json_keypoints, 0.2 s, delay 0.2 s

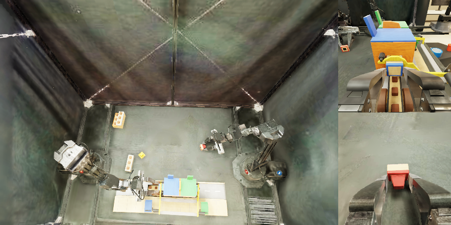R 136 -202 21, -22 84 -49, 97 24 -1, 30. L -121 74 113, -2 -97 -23, -100 2 0, 30. Camera -224 7 1240, 44 1 -90, 3 -100 0
{"right": {"points": [161.4, -302.9, 80.8, 111.1, -208.0, 21.6, 160.0, -195.7, 21.3]}, "left": {"points": [-117.8, 190.7, 140.5, -145.8, 74.5, 113.3, -95.4, 73.2, 113.5]}}

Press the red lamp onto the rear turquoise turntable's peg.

{"right": {"points": [160.2, -303.2, 88.4, 124.5, -204.2, 29.8, 143.9, -199.5, 29.4]}, "left": {"points": [-116.6, 190.3, 138.9, -128.9, 73.9, 110.8, -108.9, 73.5, 111.0]}}
